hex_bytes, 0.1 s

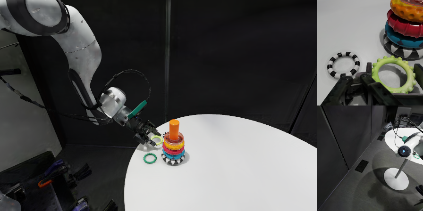R -14 508 590, 81 50 -31, -36 2 -93, 66. Camera 542, -1 47 88, 100 1 0

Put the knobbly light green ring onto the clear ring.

8FE8007698008008005CB
